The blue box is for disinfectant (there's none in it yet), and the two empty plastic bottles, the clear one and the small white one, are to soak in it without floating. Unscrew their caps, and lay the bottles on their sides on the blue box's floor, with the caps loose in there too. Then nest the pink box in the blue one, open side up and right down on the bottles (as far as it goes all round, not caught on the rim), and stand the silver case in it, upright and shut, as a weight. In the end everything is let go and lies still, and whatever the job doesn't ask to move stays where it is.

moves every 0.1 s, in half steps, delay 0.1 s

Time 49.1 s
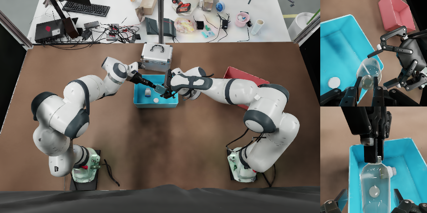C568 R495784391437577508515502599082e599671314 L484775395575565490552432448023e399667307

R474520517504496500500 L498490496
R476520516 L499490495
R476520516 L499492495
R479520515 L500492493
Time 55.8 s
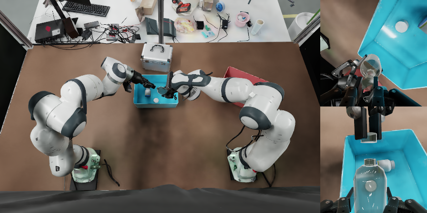C568 R499793393437577508513500599054e597674318 L484774394576564490466552578023e396666308

hold
hold
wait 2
R503502507493514496490 L490504505510512503490
R506508513487528490490 L478506510520524510490
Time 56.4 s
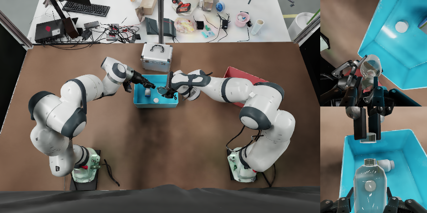C568 R499793393437577509514500599054e597674318 L484774394576564490466552578023e396666308

R508514519483540485490 L468510514529536513490
R508518519481544481490 L463510519533542515490
R506524520479546480490 L462506524536544514490
R508528521480548479490 L462506524536546517490
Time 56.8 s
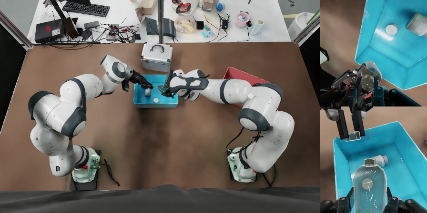C568 R500793396443581514532507595054e595674317 L480776395571570488475540588023e396666308

R510532527480548479490 L462508524536546517490
R510532530480550479490 L462510524536546517490
R506532532480550479490 L461510526536546517490
R504532533480548479490 L458512526537546520490
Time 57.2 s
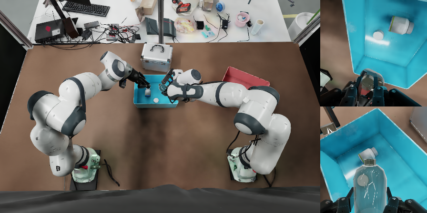C568 R502795398454587517555512583054e590675313 L474777397563576487492523597023e396666309

R502532532478548478490 L459512529537546520490
R504532533478548478490 L459510529537546520490
R504534533479548476490 L459510529538546518490
R505536534479548476490 L459508529538546518490
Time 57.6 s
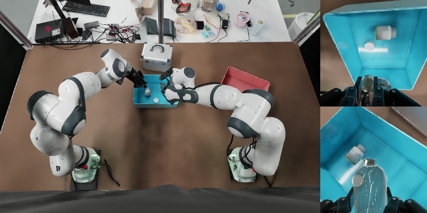C568 R503798400466592517574516565054e585678311 L469779399554583489512506599023e395666309

R505536534480548474490 L457508528538546518490
R506538532483548474490 L457508525535546519490
R507538530483548474490 L457508521535546519490
R509538528484548472490 L456510518535546519490
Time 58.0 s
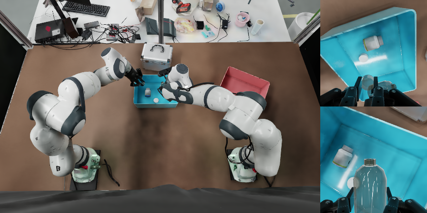C568 R503802402477597512589516543054e579683311 L464781404546589494532489594023e395666309

R510538527483550471490 L462508512530538516490
R510536527483550471490 L469506505522530513490
R510536527484550469490 L480504498513520510490
R511536525484548469490 L486502496508514507490
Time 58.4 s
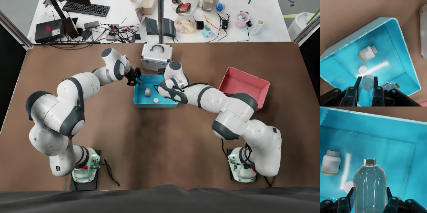C568 R503806402487599504597512519054e573689312 L459782406540592500547480586023e394666308

R512552526490536473490 L488500497504510505490
R512562526496522479490 L488500497504508505490
R515564525501512482490 L488500497504508505490
R515560521501508487490 L489500498504508505490
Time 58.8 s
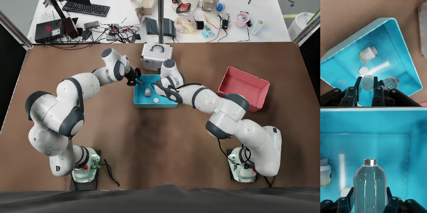C568 R503813403495600499600505503054e568697315 L459782406539592500550479584023e394665308

R510548518502506489490 L492500498502506504490
R507538516502506492490 L494500499
R504530516503506495490
R503526518503506495490
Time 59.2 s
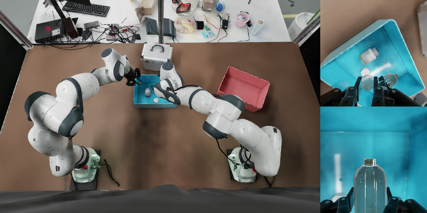C568 R504820403498600499600502502054e566701316 L458782406538593500552478582023e394665308

R501526517503506495490
R501526517502506497490
R501526517502506497490e497520517
R502526515502506497490
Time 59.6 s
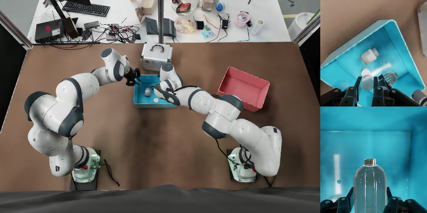C568 R504822403499600499600501502054e566702316 L458782406537593500553478582023e394665307

R504520516503506495490
R506514518503506495490
R506508518504504493490
R506508518504504493490
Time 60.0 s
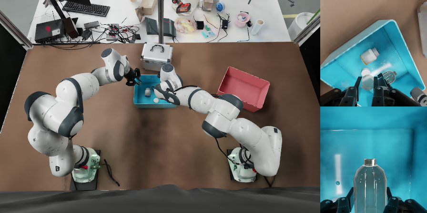C568 R504824403498600498600502502054e566703317 L458782406537593500553478582023e394665307

R506508518504504493490
R506508518504504493490
R507508516504504493490
R508506514501502494490
R507502509
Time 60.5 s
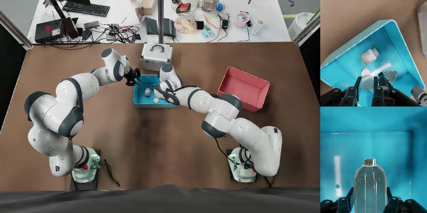C568 R504825405499600500600501500054e566704318 L458782406537593500553478582023e394665307

R505500503
R504496498
R503496495
R501496494
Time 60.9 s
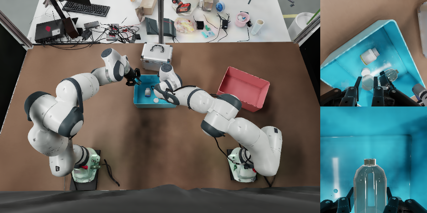C568 R504825406500600500600500500054e565705319 L458782406537593500553478582023e394665307

R500498496
R502498497
hold
hold
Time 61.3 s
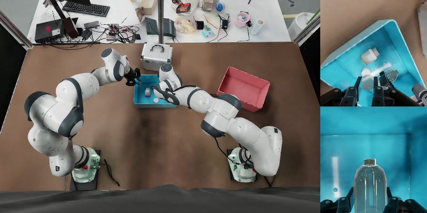C568 R504825406501600500600499500054e565705319 L458782406537593500553478582023e394665307

hold
R501498498500500500519 L500498500501510505490
R501498498500500500519 L500500500504522512490
R501498498500500500519 L501498503507532516490
R501498498500500500514 L505496508509538517490
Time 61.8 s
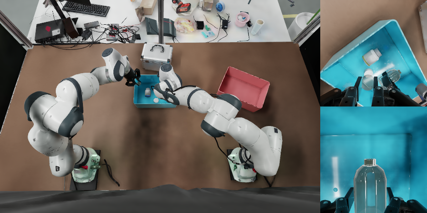C568 R504825406501600500600499500065e565705319 L457782405534594499558480579023e394665307

R501468498 L507498509509536517490
R501438498 L508502510507532516490
R501424498 L510508511506524513490
R499406495 L513512513505518510490
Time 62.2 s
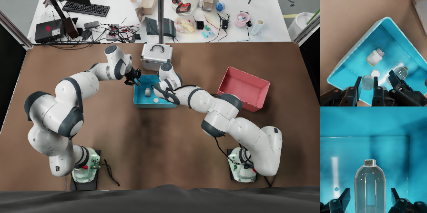C568 R505822406501600500600499500073e566704318 L456780404528596496571482568023e394665307

R499400490 L516516516505512510490
R500404488 L517518518504510509490
R503402488 L535524523504514512490
R507404488 L552528529506520513490
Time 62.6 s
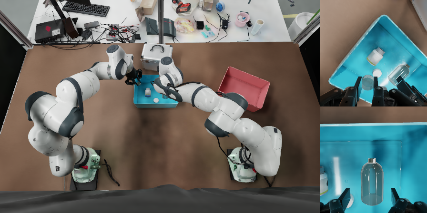C568 R504808407501600500600499500073e569698317 L457780404526596496575482564023e395666308

R510408487 L561530534507522516490
R527414486 L568536539508524519490
R543420486 L569540541508524519490
R554430484 L564540541508524519490
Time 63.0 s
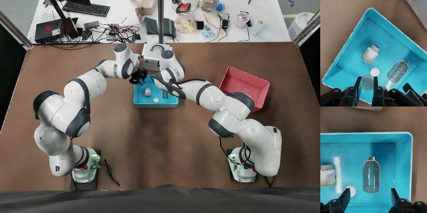C568 R506794408501600500600499500073e572691315 L465781405522597496582484556023e401669309

R573450479499502502500 L561542542506524518490
R585468474 L562542540506526518490
R591482473498502503500 L561542539507524516490
R593492474500502504500 L561548539507524516490
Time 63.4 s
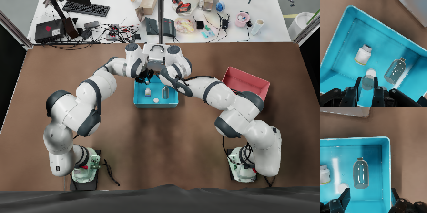C568 R516786408502600500600498497073e578684312 L473783407515599496588488546023e409674311

R594496475500502507500 L560556536507526516490
R591498478502500508500e571438480 L557560534505526515490
R592498476502500508500e575440480 L551570531504526516490
R592496476502500508500 L545578530504526516490
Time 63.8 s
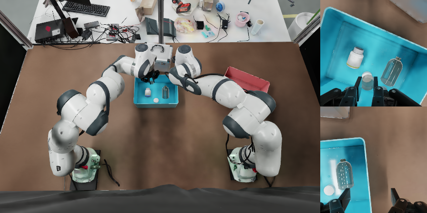C568 R530785408502600500600498492073e585677310 L480787410509600497593492536023e415680314

R589494476501500510500 L539580528505524515490
R591494478501500510500 L532584524504520512490
R591494480501500510500 L526588523504518512490
R589494481502500508500 L523586521504516509490
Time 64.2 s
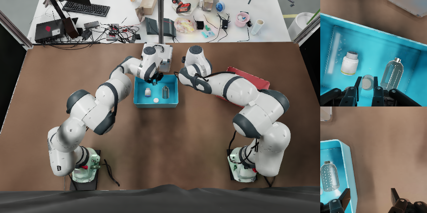C568 R544785407501600500599499488073e593671308 L484795411503600498597497526023e421687317

R589494481502500508500 L518588520503512507490
R589494481501500510500 L515592521502508504490
R584496481501500510500 L514590520503506502490
R586496482503500511500 L515590518
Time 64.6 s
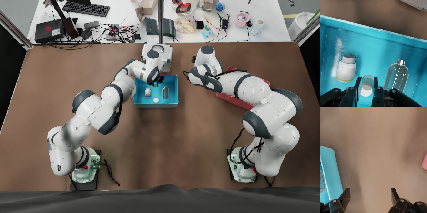C568 R559785406501600500599499484073e601667307 L485804411500600499598500522023e424691319

R586496482503500511500 L516590516
R581494481503500511500 L517588515
R584494481503500511500 L518582513
R583492482503500511500 L518578513
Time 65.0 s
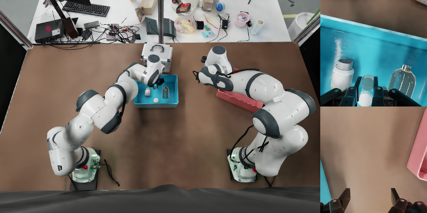C568 R573785406500600500598500480073e610664306 L484812412499600500598501521023e426695321

R579494482503500511500 L518572513
R580494483504502512500 L518566513
R580494483504502512500 L519560511
R576494483504502512500 L519556511
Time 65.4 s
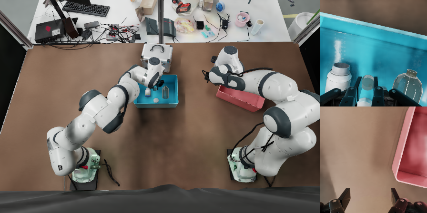C568 R588784405500600501597500477073e619661304 L484818412498600500598502521023e427698322

R576494483503502514500 L520552510
R575494484504502512500 L518550509
R569494486504502512500 L518548509
R545496487504498512500 L518544509
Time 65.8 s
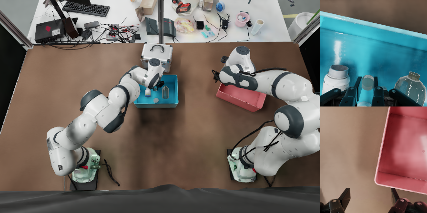C568 R602784404499600501596501472073e628660302 L484821412498600500598502520023e428699323

R532496489504498512500 L519542507
R525496489505496510500 L521540508
R524498491505496508500 L521540508
R521498492505496508500e527498482 L519540507
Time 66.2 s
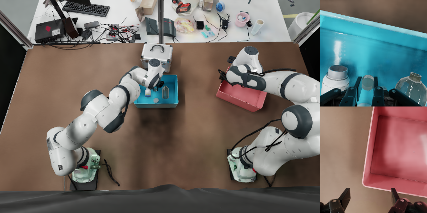C568 R610783403497600501595503470073e633659301 L484822412498600500598502520023e428700323

R516498493504496509500e525498482 L518540509
R513498494504494509500 L515538507
R506496494504494509500 L510530506
R502496492505494510500 L507516504
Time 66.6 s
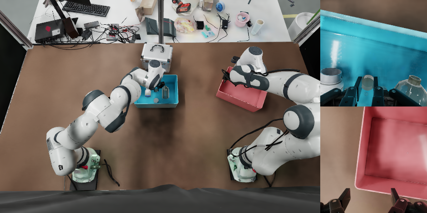C568 R615783403497600501595503469073e635659300 L486826413499600500598501520023e429703324

R501496491505494510500 L503502502
R501496491504494509500 L503498499
R497496493505494508500
R494496494505494508500
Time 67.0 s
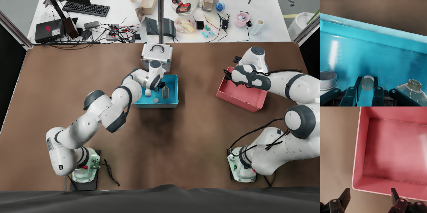C568 R617783403497600501595504468073e636659300 L487827414500600500598500520023e429705325

R490498494505494508500
R488498493505492508500
R488498493505492508500
R487498494505492508500
R490498494505494508500
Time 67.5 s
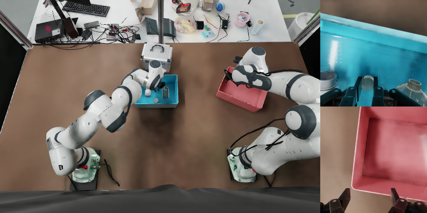C568 R617783403496600501595504469073e637659299 L487827414500600500598500520023e429705325

R491498495504496505500
R495498497
hold
hold
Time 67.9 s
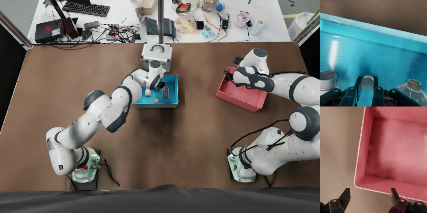C568 R616783402493600503595508471073e639659298 L487827414500600500598500520023e429705325

hold
R502502504
R503502502
R503502502
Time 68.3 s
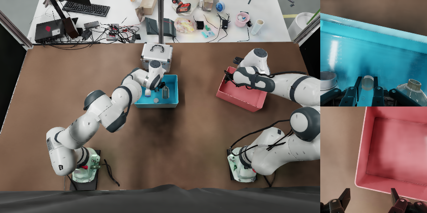C568 R616783402492600503595508471073e640659297 L487827414500600500598500520023e429705325

R503502502
R503502502
R502502504
R510502503e492500505
R527504505498504499500e491500504
R556504508e489500503
R588506509498506499500e489500503 L497498498
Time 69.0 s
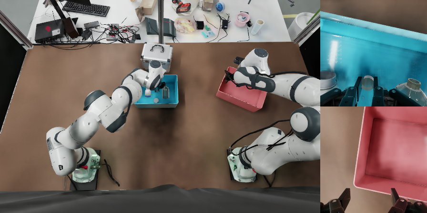C568 R618782402493600504595508471073e640659297 L487827414500600500598500520023e429705325

R617510507498508499500e486500503 L496498500
R638514504499510502500e484500507 L496498500
R650518495498512503500e481500512
R660522487497514505500e482500517
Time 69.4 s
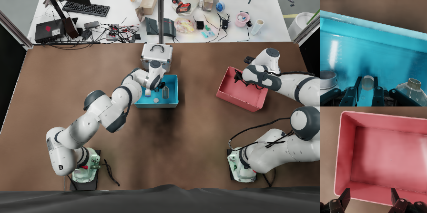C568 R636782403494600505594507467073e640659296 L487827413500600500598500520023e429704325

R662528479497514505500e484502523
R659530469499514506500e491504527
R650532464499514506500e494504529
R635532462500512507500e498506531
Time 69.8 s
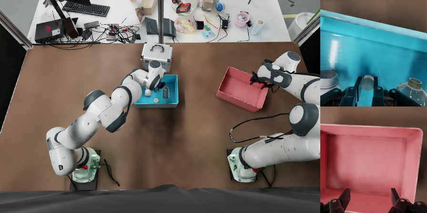C568 R662785398493600504592508461073e640659296 L486827413500600500598500520023e429704324

R619530462500512507500e500506531
R598528468500510507500e502506532
R573524476501508505500e503506530
R546520490501506505500e500506528
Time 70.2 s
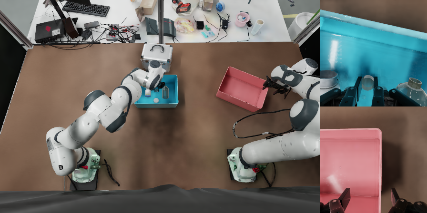C568 R682788389491600505589510456073e641659297 L486827413500600500598500520023e429704324

R520514505e499504525
R503510514
R497508517
R497508517
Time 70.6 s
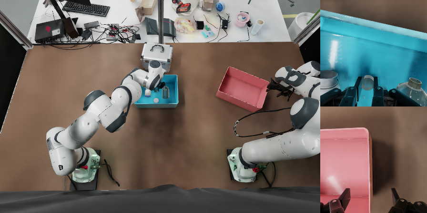C568 R686789387491599505588510454073e642660297 L486827413500600500598500520023e429704324

R500508516
R500508516
R501506514
R503506511
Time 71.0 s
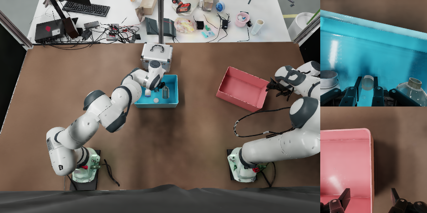C568 R686790388489599505588512454073e641660298 L486827413500600500598500520023e429704324

R500502507
hold
hold
R497496498
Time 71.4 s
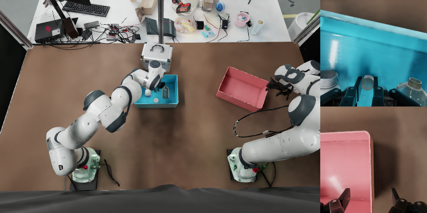C568 R687791389489599505588512454073e641660301 L486827413500600500598500520023e429704324

R497496498
R497496498
R497496498
R497496498
R497496498
R497496498
R494518499502500501485 L502500501500500500519
R490540501500500500485 L502500501500500500519
R490558501500498500485 L502500501500500500519
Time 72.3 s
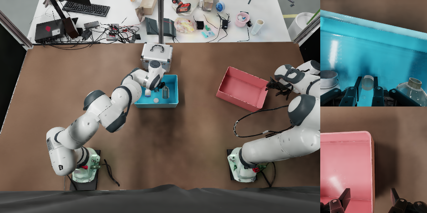C568 R686791390489599506588513454066e641660301 L486827413500600500598500520028e429704324

R494574499 L502500501500500500510
R498580499 L502476501
R502582501 L502450501
R502574501496500495500 L500422500
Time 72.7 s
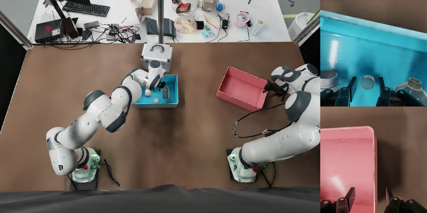C568 R684798390487599507588515455057e640662306 L487826414500600500598500520042e429703324

R503566502 L497406498
R504554500 L492406493
R506538501 L487430490499500506500
R509528501 L486446489499500506500
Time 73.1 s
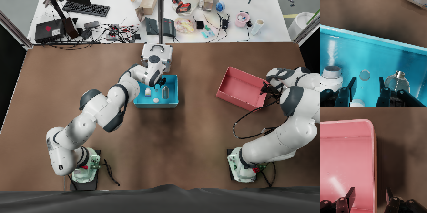C568 R683805390488599506588514455057e639664313 L488816415503600500598497520042e427699323

R509522501 L484458488499500509500
R508518502 L482464487499498509500
R509518501 L482466487499498509500
R509520501 L484468488499498509500
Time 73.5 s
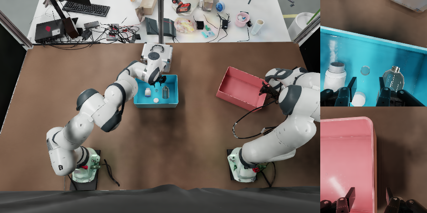C568 R682808390488599505588513455057e639664315 L489809415503600500598497519042e425696322

R509520501 L483470490499498509500
R512520500 L485470491500496507500
R512520500 L485472491502496508500
R512520500 L485472491502496508500
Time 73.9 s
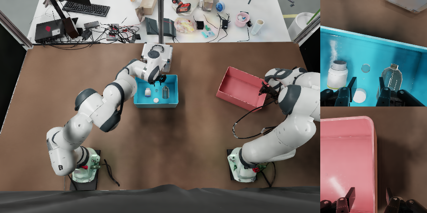C568 R682808390488599506588513455057e639665315 L489805415504600500598497519042e424694322

R512518500 L483478490499496509500
R511518502 L483482490499496509500
R511516502 L483488490499496509500
R512514500 L484490492500496507500
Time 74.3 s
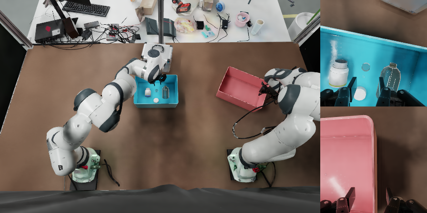C568 R682809390488599506588513455057e639665316 L489803415503600500598497519042e424693322

R512514500 L485492491500496507500
R512514500 L485492491500496507500
R512514500 L486492492500498507500
R509510501 L491494492
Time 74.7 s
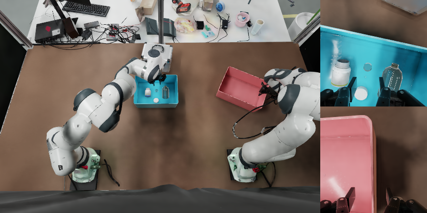C568 R683810390489599505588513455057e639665317 L488803414501600500598499520042e424693321

R504506500 L494496494
hold
hold
R497496501
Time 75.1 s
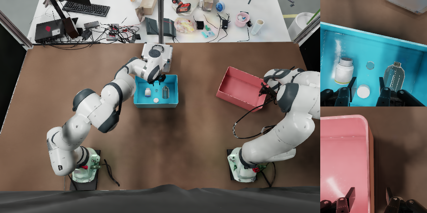C568 R684811390489599505588512455057e639666318 L487802413500600500598500520042e423692321

R497496501
R498496499
R498496499 L502500504
R498496499 L502500504
R498496499 L502500504
R498496499 L502500504
R498496499 L502500504
R498496499 L502504501e501502503
R498496499 L504510493499506502500e500506507
R498496499 L508518484495512504500e499510513
R498496499 L511530469490522505500e497514521
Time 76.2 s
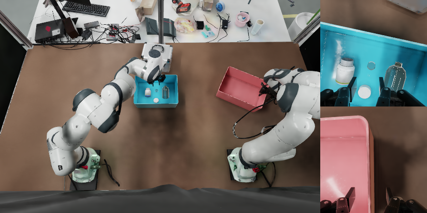C568 R684811390489599505588512455057e639666318 L486802413499600500598501519042e423692321

R498496499 L514540457483530509500e495520532
R498496499 L516544451479538508500e491526541
R498496499 L520540451476544509500e488532551
L522534455475548506500e485536559
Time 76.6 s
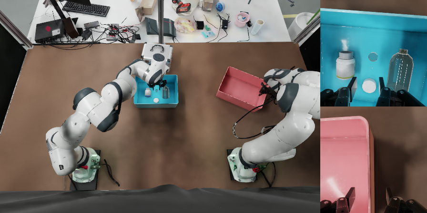C568 R684811391489599505588512455057e639666318 L487807405492600494600508505042e422693323

L526526460474552505500e482542564
R498500496 L530518466475554503500e480546568
R498502496 L530506478474556501500e478550571
R498502496 L531490491476556497500e473552572
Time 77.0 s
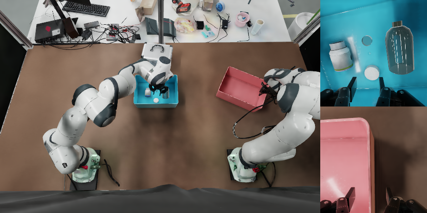C568 R684810391489599505588512455057e639666318 L488809396484598486597513478042e419694329

R498502496 L531470507476556493500e467550574
R498502496 L527448525481552489500e460548574
R498502496 L522428546483550485500e454544573
L512408566486544480500e449540570
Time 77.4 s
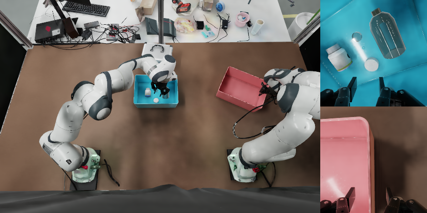C568 R684811391489599505588512455057e639666318 L489803395478596484586512450042e414697337

L499390583489540479500e444538566
L484376600493534477500e438534563
L467364613496528476500e435532561
L449358623497520475500e431530556
